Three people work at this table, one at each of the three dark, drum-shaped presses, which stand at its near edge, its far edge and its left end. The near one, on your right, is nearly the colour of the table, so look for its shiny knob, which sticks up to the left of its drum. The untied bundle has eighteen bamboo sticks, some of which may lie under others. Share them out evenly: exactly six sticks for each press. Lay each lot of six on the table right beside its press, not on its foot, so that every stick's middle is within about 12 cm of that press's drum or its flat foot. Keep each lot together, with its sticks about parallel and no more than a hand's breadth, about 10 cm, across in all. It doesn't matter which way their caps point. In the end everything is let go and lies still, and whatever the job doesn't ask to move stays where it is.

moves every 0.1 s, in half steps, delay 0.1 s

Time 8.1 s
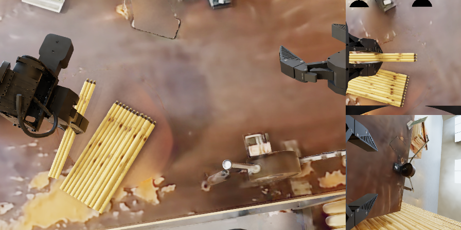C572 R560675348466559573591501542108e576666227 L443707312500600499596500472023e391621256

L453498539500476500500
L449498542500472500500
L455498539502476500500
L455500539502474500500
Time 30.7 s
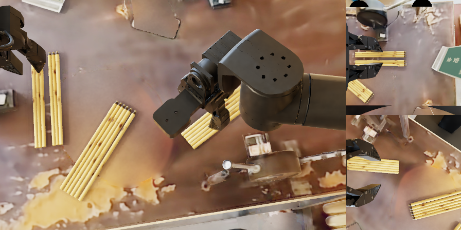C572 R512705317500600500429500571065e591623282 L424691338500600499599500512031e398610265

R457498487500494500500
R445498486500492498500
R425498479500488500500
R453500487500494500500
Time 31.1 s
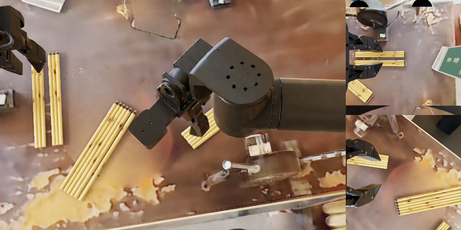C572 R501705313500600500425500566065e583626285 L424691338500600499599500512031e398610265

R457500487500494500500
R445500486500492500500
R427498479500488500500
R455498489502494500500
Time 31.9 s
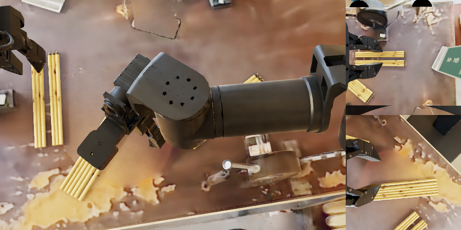C572 R479705306500600499418500557065e564627290 L424691338500600499599500512031e398610265

R457498491500494500500
R449500488500492500500
R443498482500490500500
R457500487500494498500
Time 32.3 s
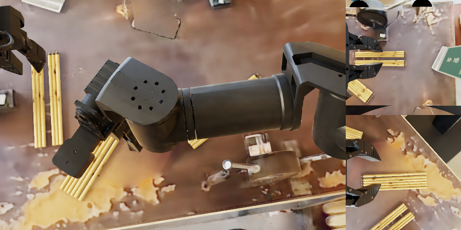C572 R469705303500600500415500552065e555627291 L424691338500600499599500512031e398610265

R474500492
R478500492500496500500
R480500495
R478498494500496500500e480488505
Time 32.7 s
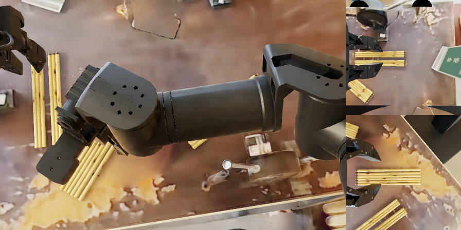C572 R463705301500600500413500550065e549627291 L424691338500600499599500512031e398610265

R482498497e482486505
R484498501
R486500499502498500500
R484500497
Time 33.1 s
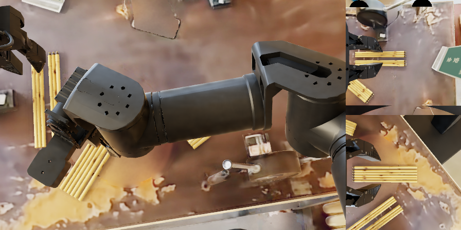C572 R459705300500600499413501548065e545625291 L424691338500600499599500512031e398610265

R486498499500498500500
R492498499
hold
hold
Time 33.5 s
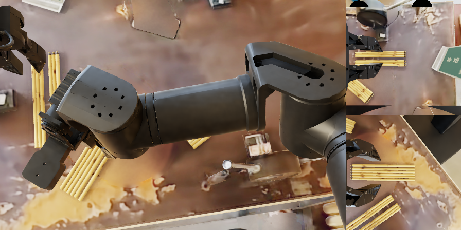C572 R458705300500600499412501547065e544625291 L424691338500600499599500512031e398610265

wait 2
R500516500
R500536498500504500500
R502550494
R504550494
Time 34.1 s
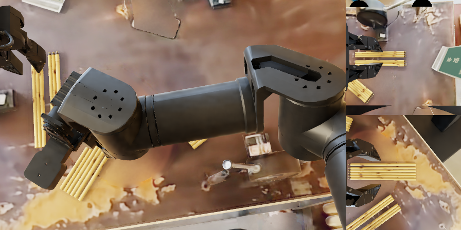C572 R457710300500600500413500549065e543627290 L424691338500600499599500512031e398610265

R502532496
R502520496
R498514498
R500510498500500500494
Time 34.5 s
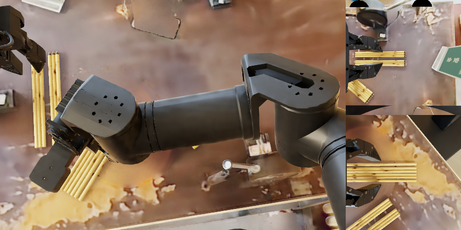C572 R458714300500600500413500549065e543629289 L424691338500600499599500512031e398610265

R500506498500500500494
R500504498500500500488
R500502498500500500488
R500502498500500500488
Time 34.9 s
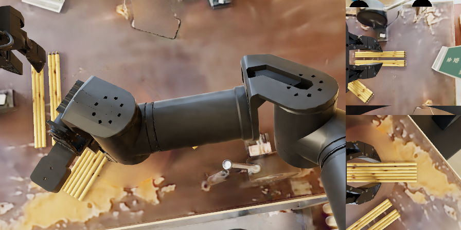C572 R458715300500600500413500549055e542630288 L424691338500600499599500512031e398610265

R500502498500500500488
R500502498500500500488
R500502498500500500488
R500502498500500500494
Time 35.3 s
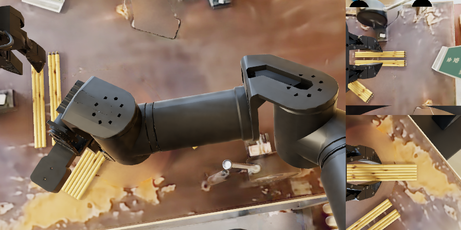C572 R458715300500600500413500549047e542630288 L424691338500600499599500512031e398610265

R500502498500500500494
R500494498500500500494
R500486498500500500504
R502470500
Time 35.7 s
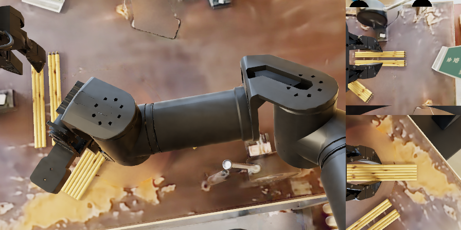C572 R457715299500600500413500549047e543629289 L424691338500600499599500512031e398610265

R502456506
R497466508
R498484506
R502496504
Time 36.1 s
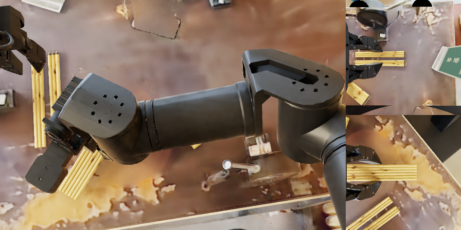C572 R457710299500600500413500549047e543628290 L424691338500600499599500512031e398610265

R502496504
R502496504
R502496504
R500496504
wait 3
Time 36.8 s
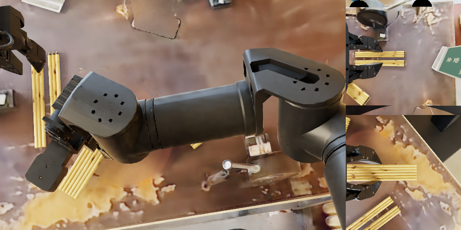C572 R458709300500600500413500549047e545627290 L424691338500600499599500512031e398610265

hold
R521500522500504500500
R541500541502510502500
R554498556502516502500
R552498554502516502500
R550498556502514502500
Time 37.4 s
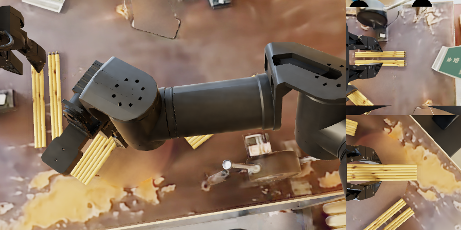C572 R466709307500600500417499555047e550627291 L424691338500600499599500512031e398610265

R534500536502510500500
R534498536502510500500
R541498543502512502500
R554498558502514502500
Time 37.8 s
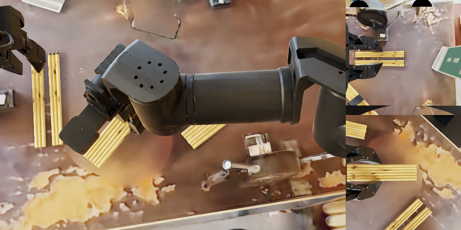C572 R474709316499600501421499562047e557626291 L424691338500600499599500512031e398610265

R535498539502510502500
R535500539502510500500
R541500545502512502500
R552500556502516502500
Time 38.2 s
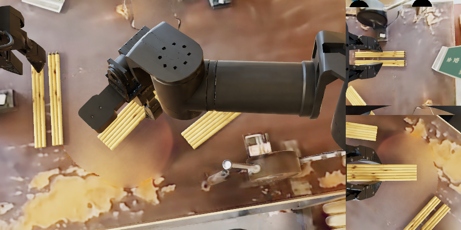C572 R483709325498600502427497568047e563625291 L424691338500600499599500512031e398610265

R537498539502512500500
R535500537502510500500
R543500545502512502500
R556498558502516502500
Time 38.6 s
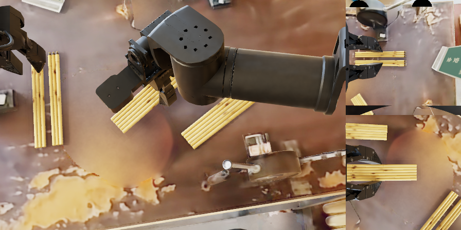C572 R490709332498600503432496573047e568624291 L424691338500600499599500512031e398610265

R537500539500510500500
R533500538502510500500e512506495
R541498545502512502500e517506493
R554502552500516502500
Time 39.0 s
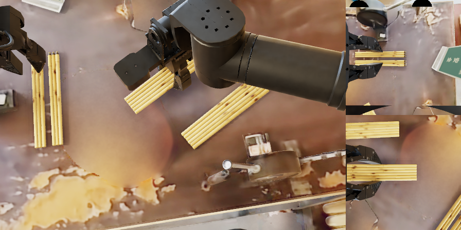C572 R499708343497600505439495579047e572623291 L424691338500600499599500512031e398610265

R540504535500510500500
R535502537502510500500
R543500545502512502500
R556498558502516502500
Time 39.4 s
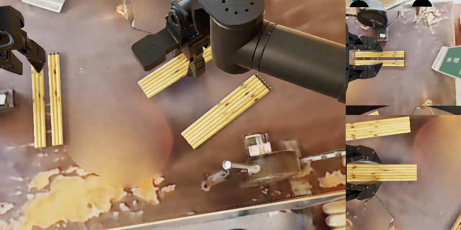C572 R506708349497600505444495583047e574623290 L424691338500600499599500512031e398610265

R537498541502510500500
R535498539502510500500
R543498545502512502500
R554498558504516502500
